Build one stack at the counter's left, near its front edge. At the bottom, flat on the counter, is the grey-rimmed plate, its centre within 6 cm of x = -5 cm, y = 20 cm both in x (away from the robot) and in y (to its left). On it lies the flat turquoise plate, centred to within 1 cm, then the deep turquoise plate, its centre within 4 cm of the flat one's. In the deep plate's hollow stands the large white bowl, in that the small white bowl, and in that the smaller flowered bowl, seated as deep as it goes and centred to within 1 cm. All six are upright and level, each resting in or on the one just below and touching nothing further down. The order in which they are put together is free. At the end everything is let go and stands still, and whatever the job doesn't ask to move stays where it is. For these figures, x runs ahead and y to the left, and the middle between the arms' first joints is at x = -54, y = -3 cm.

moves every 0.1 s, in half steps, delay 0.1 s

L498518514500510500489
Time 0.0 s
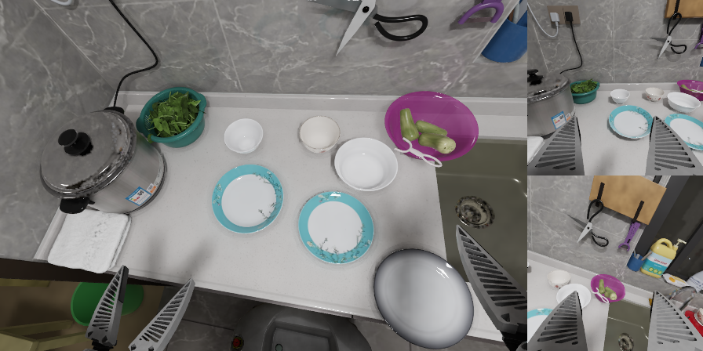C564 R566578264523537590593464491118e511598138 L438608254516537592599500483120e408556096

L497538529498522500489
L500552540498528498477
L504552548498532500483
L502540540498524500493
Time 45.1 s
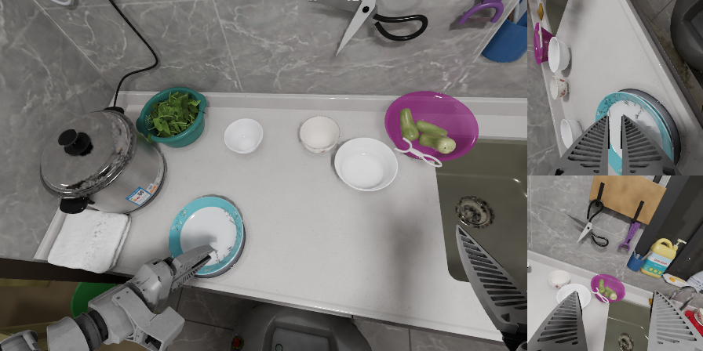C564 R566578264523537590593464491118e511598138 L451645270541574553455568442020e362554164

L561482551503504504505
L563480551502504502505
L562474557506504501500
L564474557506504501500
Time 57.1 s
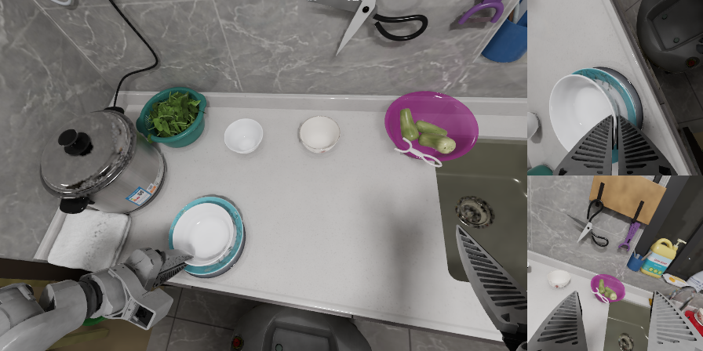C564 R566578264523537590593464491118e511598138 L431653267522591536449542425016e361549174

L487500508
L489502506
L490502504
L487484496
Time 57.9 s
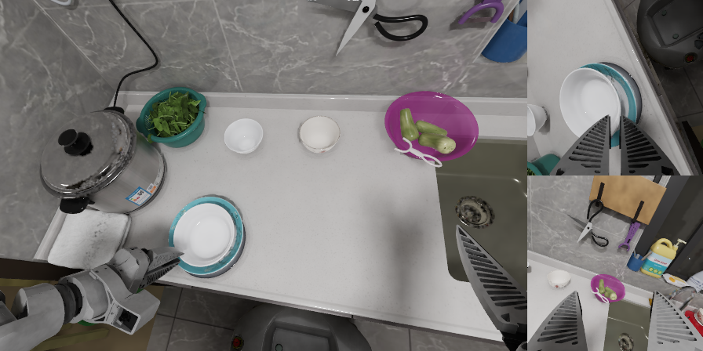C564 R566578264523537590593464491118e511598138 L427643266520591538448542426016e360547168

L500432478e492468475
L509458480e494470489
L509496478
L510506486
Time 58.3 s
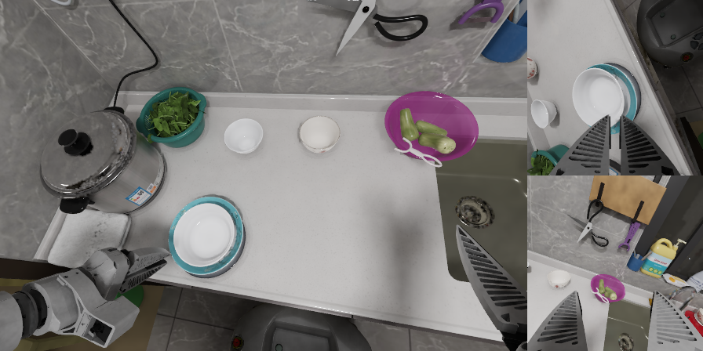C564 R566578264523537590593464491118e511598138 L426635264520591538448542426016e359544164

L509502492
L509500492
L509500492
L505500495
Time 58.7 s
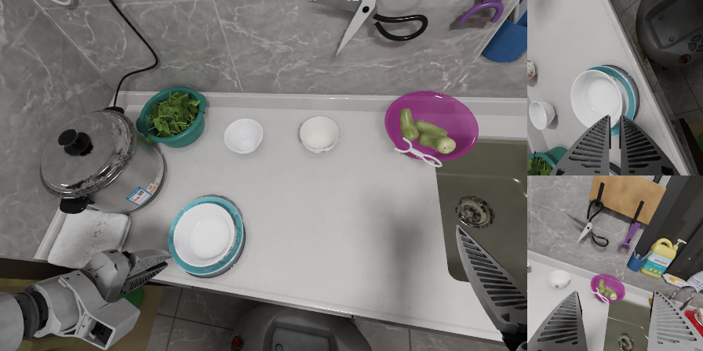C564 R566578264523537590593464491118e511598138 L426635264520591537448542425016e359544164

hold
hold
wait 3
L507502521506500497510
L517504540509498494510
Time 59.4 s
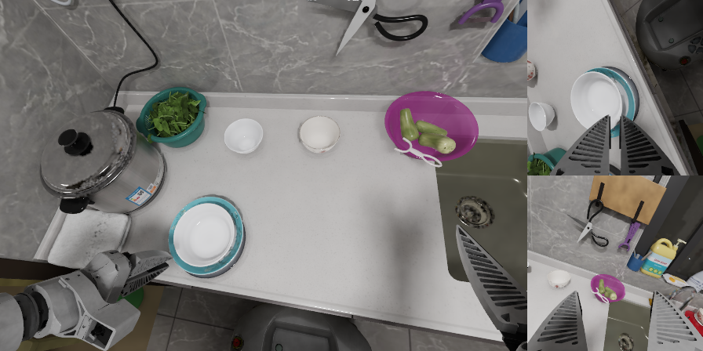C564 R566578264523537590593464491118e511598138 L428635264522590537449543426020e359544166

L520504560512496496515
L518500574512494496511e504482560
L515498570510496498506e505484556
L517500566506496499500
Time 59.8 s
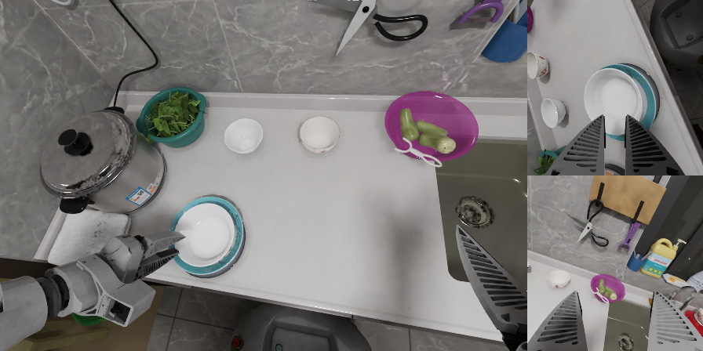C564 R566578264523537590593464491118e511598138 L432637275524587543453549427034e360542174

L522496575506496497500
L516492572506496499500
L511488567504498501500e513496557
L512490563504498501500e512514549
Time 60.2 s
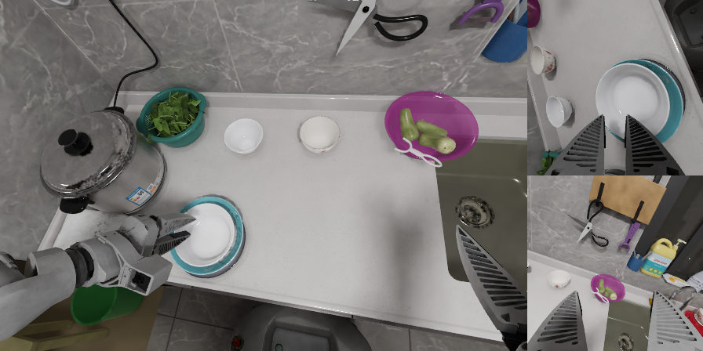C564 R566578264523537590593464491118e511598138 L436640284524587542455549425034e363539186

L516472576508496501500
L512472577510496500500
L516472587508496501500e518566536
L519482592508496501500e527584542
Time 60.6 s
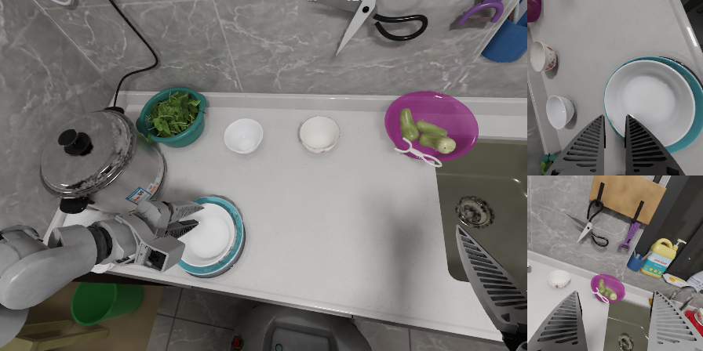C564 R566578264523537590593464491118e511598138 L439640294522588543457548424034e366545195

L527478579508498497500
L521480578508498499500
L517492580507496503500
L520490584506496501500
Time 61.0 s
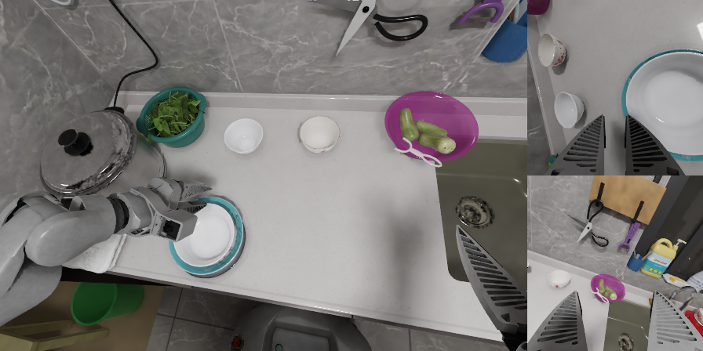C564 R566578264523537590593464491118e511598138 L445640306523587544460550423034e371555203

L522486588506496501500
L520492586505496503500e540508562
L521492582504496501500e540498560
L517484591506494501500
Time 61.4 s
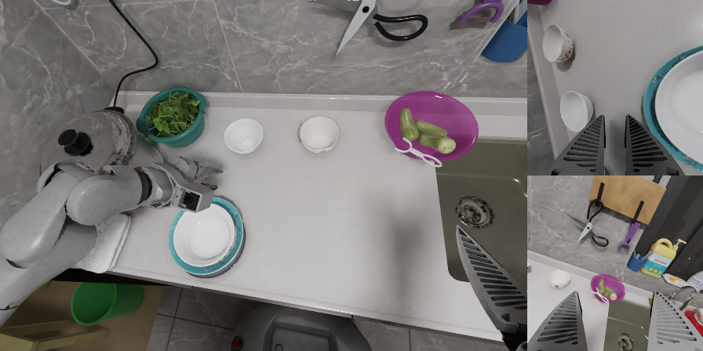C564 R566578264523537590593464491118e511598138 L450641319522587544462550422034e379560214

L520490584506494501500
L518494574507496503500
L508494551
L504504540e518488525
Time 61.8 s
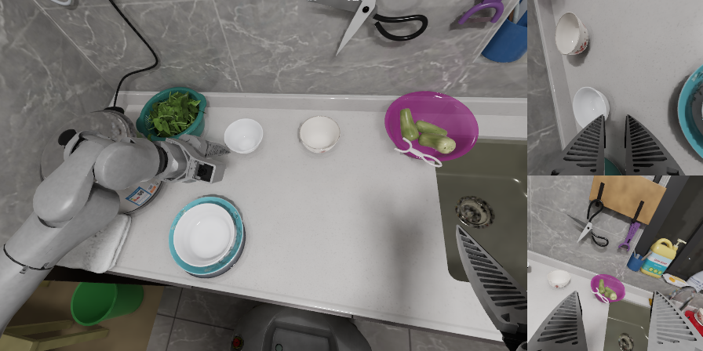C564 R566578264523537590593464491118e511598138 L455641331522586546465551421034e386560222

L501514534e518488523
L501510532
L506510523
L507512517500500500500
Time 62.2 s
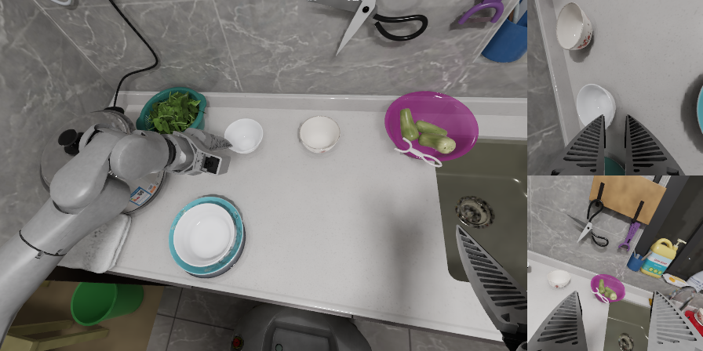C564 R566578264523537590593464491118e511598138 L455644336520586547465551422034e390559226

L505510515
L504506514
L502506512
L502508512
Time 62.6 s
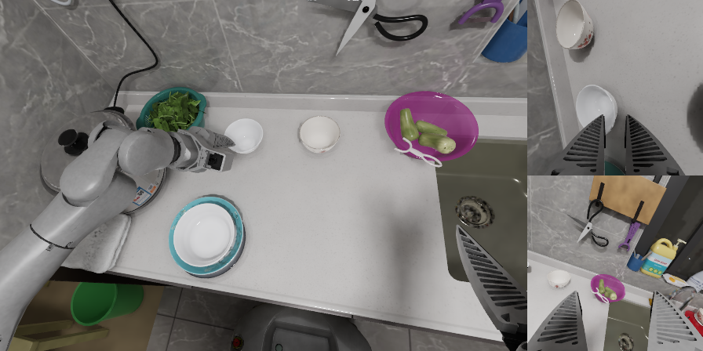C564 R566578264523537590593464491118e511598138 L456646338521586547466551421034e392560228

L500508514e506488511
L500504512e504488510
L496496511
L495498507
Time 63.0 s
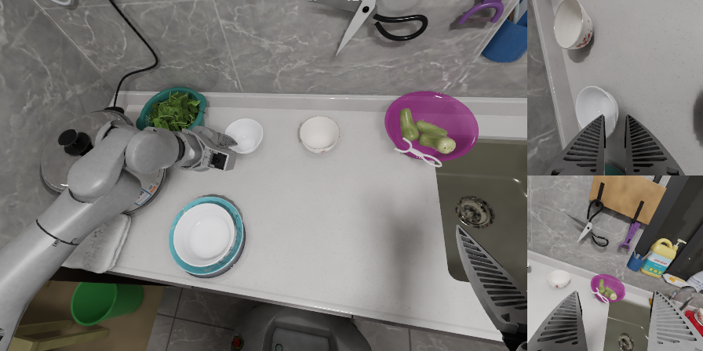C564 R566578264523537590593464491118e511598138 L457647339520586547465551422034e393559229

L496500503
hold
hold
L502516512
L505530519
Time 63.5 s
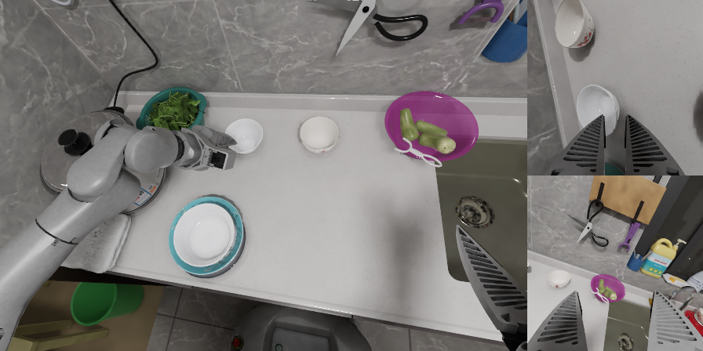C564 R566578264523537590593464491118e511598138 L456648340520586547465551422034e394559230

L512538522
L512538524
L507532519
L502524514
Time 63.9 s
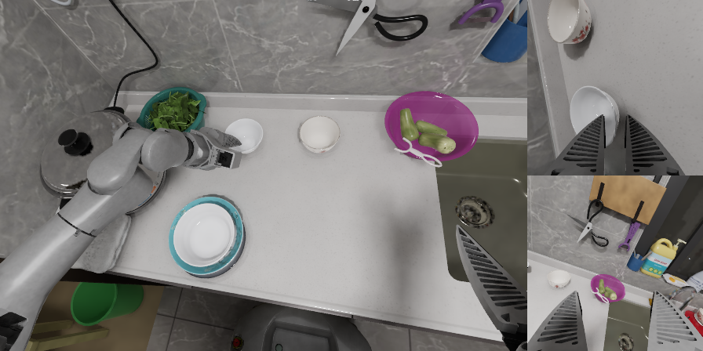C564 R566578264523537590593464491118e511598138 L459656344521586546466551421034e399560232

L497512509503500504465
L495504507503500504465
L493500507503500504485
L491500506503502504495
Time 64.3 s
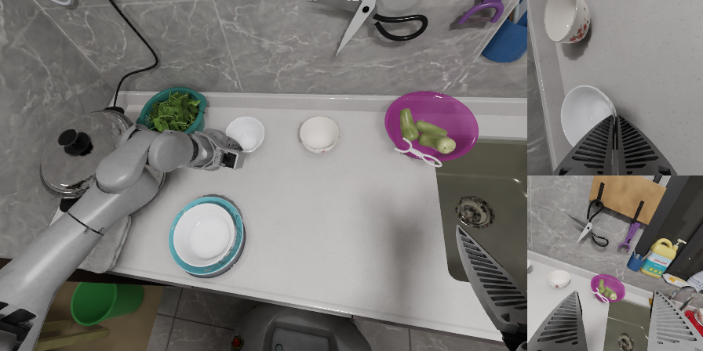C564 R566578264523537590593464491118e511598138 L460657344522586546467551421005e400561233

L491498506503502504495
L491498506503502504495
L493480505
L496460503
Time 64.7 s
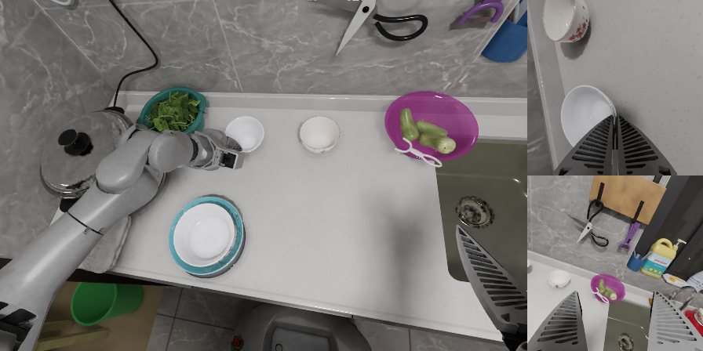C564 R566578264523537590593464491118e511598138 L459657344521586547465551421005e400560233

L499436504
L497424505
L499448504
L500480502
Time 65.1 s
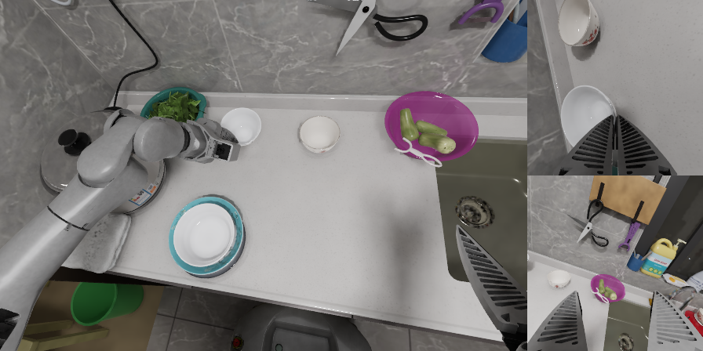C564 R566578264523537590593464491118e511598138 L458645345520586548465552422005e397558233

L504498497
L504498497
L504498497
L504498497
L504498497
L504500497
L504500497
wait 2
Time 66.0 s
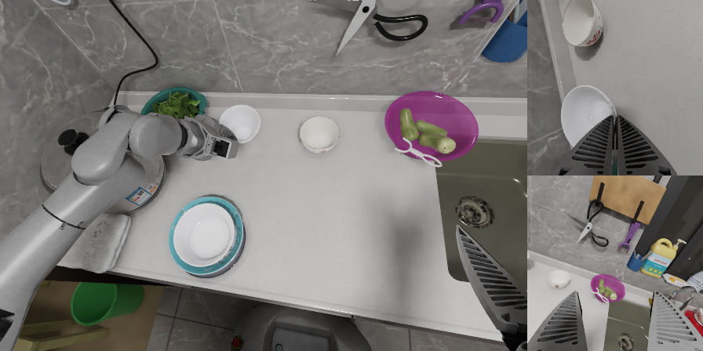C564 R566578264523537590593464491118e511598138 L459645345520586547465551422005e396557232

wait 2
L496480490
L495462481
L485454456500502500495
L475454431498504498495
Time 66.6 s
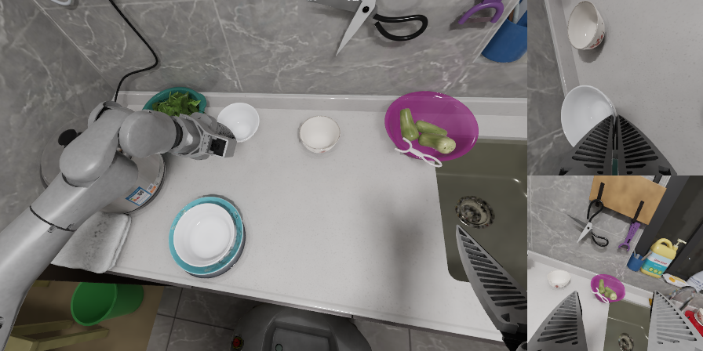C564 R566578264523537590593464491118e511598138 L458638341521586547465552422005e392556229

L469476422498506498495
L468496424
L469508422498504500495e443472450
L470506424498506500495e447464450
